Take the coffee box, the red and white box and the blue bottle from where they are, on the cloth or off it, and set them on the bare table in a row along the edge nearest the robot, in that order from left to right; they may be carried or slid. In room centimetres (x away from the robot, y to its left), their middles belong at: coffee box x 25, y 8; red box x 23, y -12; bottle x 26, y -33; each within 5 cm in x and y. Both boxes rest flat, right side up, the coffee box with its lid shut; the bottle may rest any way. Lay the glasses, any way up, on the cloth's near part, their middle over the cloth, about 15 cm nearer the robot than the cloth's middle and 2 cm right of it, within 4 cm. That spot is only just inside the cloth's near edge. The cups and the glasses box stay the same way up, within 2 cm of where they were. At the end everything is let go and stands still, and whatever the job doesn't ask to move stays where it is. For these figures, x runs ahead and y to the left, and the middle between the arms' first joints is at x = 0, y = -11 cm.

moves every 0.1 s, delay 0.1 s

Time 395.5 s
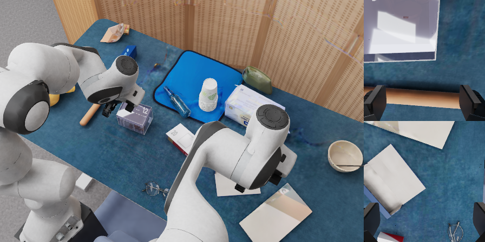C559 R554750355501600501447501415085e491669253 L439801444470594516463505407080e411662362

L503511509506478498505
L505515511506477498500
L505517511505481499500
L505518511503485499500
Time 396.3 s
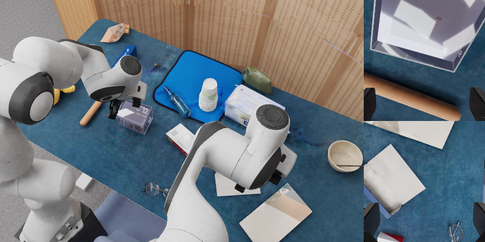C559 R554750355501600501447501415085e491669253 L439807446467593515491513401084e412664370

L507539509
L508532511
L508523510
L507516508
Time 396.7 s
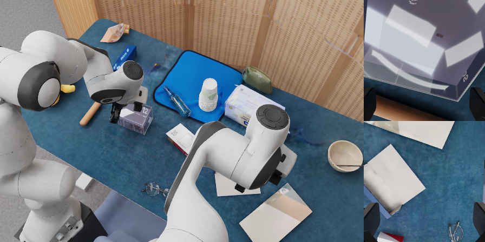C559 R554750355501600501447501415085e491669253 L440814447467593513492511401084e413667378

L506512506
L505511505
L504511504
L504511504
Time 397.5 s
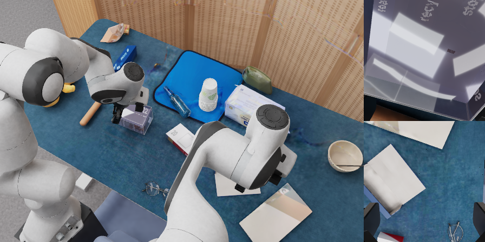C559 R554750355501600501447501415085e491669253 L441817448468594514492512401084e414668382

hold
L500498501
L499497500
L499498500
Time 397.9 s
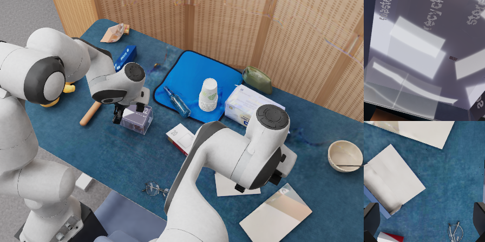C559 R554750355501600501447501415085e491669253 L441818448468594514492513401084e414669383

L499498500
L499498500
L499498500
L499498499
L499498499
L499498499
L499498499
L499498499
L499498499
L499498499
L499498499
L497494502502500500500
L496490504
L497491505502502501500
L499494505501503501500
L501497503499506501500
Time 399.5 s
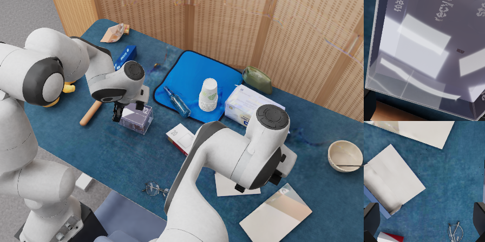C559 R554750355501600501447501415085e491669253 L441815450468593517492515401084e414668382

L503500503497509502500
L505501503496513502500
L507502504495515502500
L509503505495517503500
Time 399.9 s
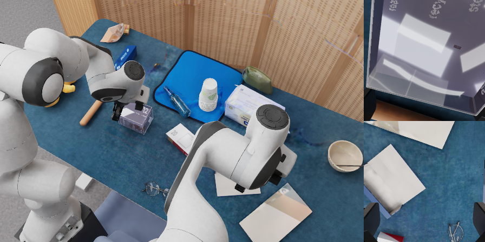C559 R554750355501600501447501415085e491669253 L442815451468593518482512402084e414668381

L510503505494517503500
L512505503494517503500
L513506502494516503500
L516507500494515503500
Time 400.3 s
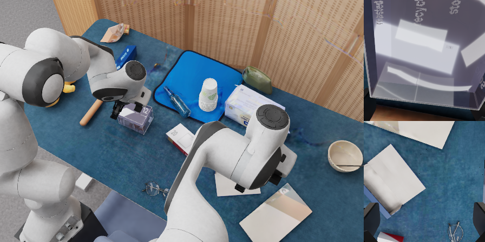C559 R554750355501600501447501415085e491669253 L444814452469593519467508406084e414668381

L517508498495513502500
L518509497496509502500
L518510495496506502500
L517510495496503502500
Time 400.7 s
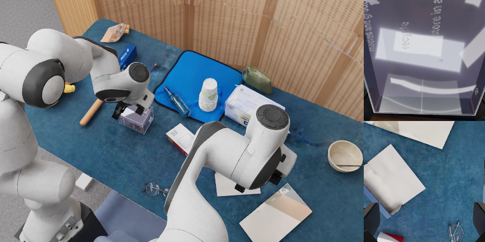C559 R554750355501600501447501415085e491669253 L448814450470593521458506410084e415668381

L515510495497502502500
L511510497497501501500
L508510498497500501500
L505510500497499501500
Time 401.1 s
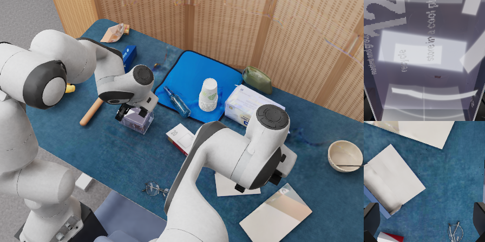C559 R554750355501600501447501415085e491669253 L450814449470593521456506411084e416668381

L504510500497499501500
L504510500497499501500
L504510500497499501500
L504509500497499501500
L504507500
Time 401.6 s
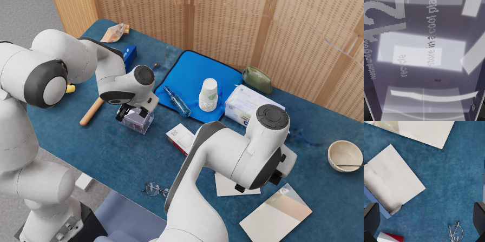C559 R554750355501600501447501415085e491669253 L451816449469593520456504411084e417669382

L503504500
hold
L499498500
L498497500
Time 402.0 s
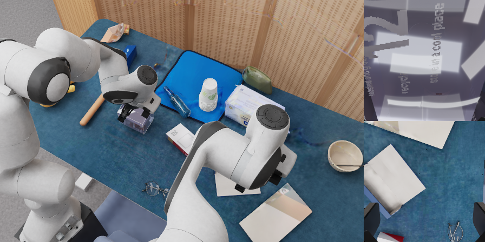C559 R554750355501600501447501415085e491669253 L452817449469593518456503410084e417670385

L498497500
L498497500
L498497499
L498497499
L499497499
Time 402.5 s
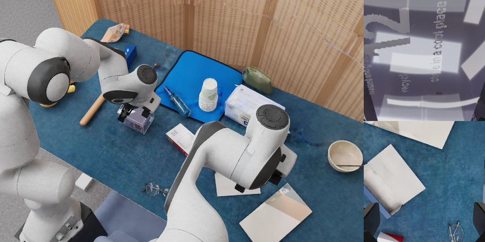C559 R554750355501600501447501415085e491669253 L452817449469593518457503410084e417670385

L499497499
L499497499
L499497499
L498497499
L498497499
L498498498
L498499498
L498500497
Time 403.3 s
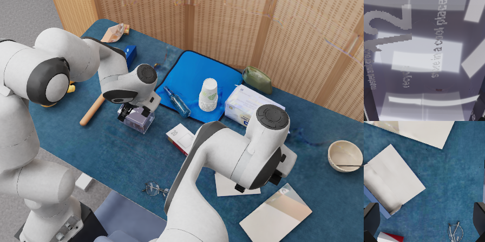C559 R554750355501600501447501415085e491669253 L452816450469593519456503410084e417670384

L498501498
L499501498
hold
hold
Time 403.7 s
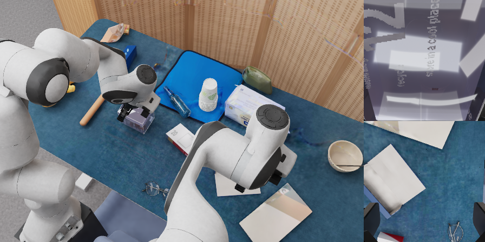C559 R554750355501600501447501415085e491669253 L451816449469593518456503410084e417670384

hold
L500500500500500500460
L500500500500500500460
L500500500500500500460
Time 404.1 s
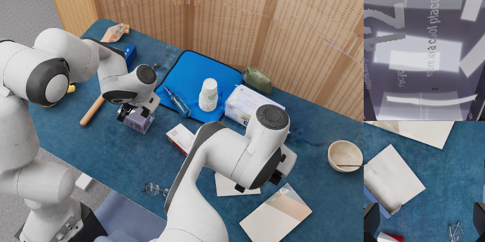C559 R554750355501600501447501415085e491669253 L451816449469593518456503410080e417670384

L500501500500500500460
L501501501500500500460
L501500501500500500460
hold
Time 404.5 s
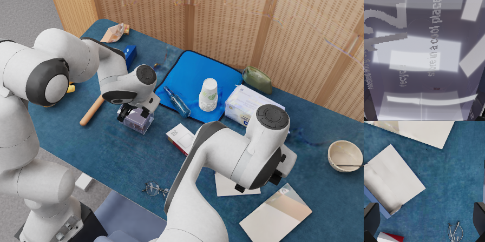C559 R554750355501600501447501415085e491669253 L451816449469593518456503410080e417670383

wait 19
L500495500
L500490500
L500482498
L498475496501499500490
L495475481
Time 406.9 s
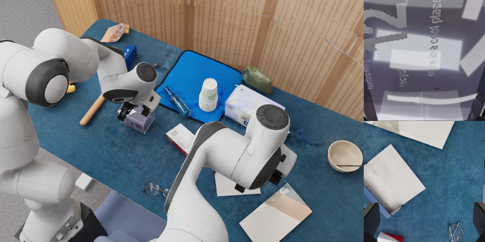C559 R554750355501600501447501415085e491669253 L452814449470594517457502410080e417669381

L490479467501498501490
L483486441501497502490
L478490422500497502490
L475492408501496502490
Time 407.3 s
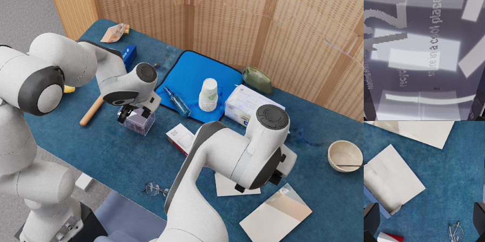C559 R554750355501600501447501415085e491669253 L452811438469594514459500409080e416665372

L473491402502495501490
L473491407504495501490
L474491415505495500490
L476494435506496500490
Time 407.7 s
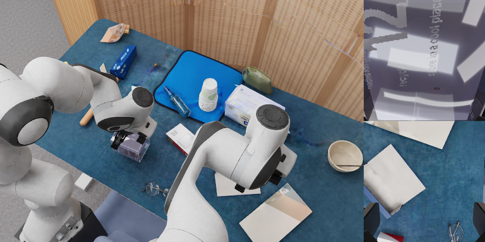C559 R554750355501600501447501415085e491669253 L448810409466594508463495407080e414661354

L479497451506496499490
L484505473506496499490
L488512487505497499490
L493517495504497499490
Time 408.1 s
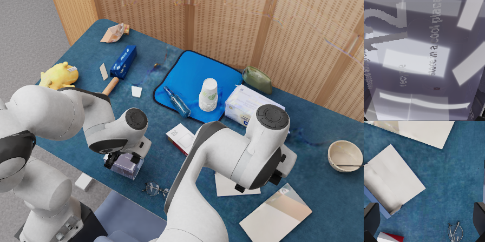C559 R554750355501600501447501415085e491669253 L444811396466593511464497407080e410661342

L494519499503497499490
L496517499
L497515498
L498512498
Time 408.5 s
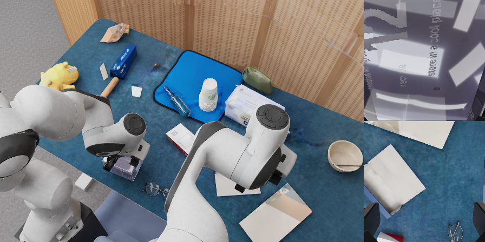C559 R554750355501600501447501415085e491669253 L443813396466593512465499406080e412661344

L499509499
L499507499
L499506500
L499506499
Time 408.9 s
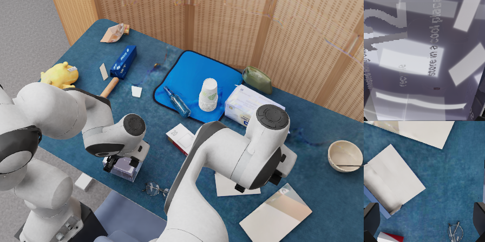C559 R554750355501600501447501415085e491669253 L443814397466593512466500406080e413661345

L498505498
L498503498
L499501499
hold
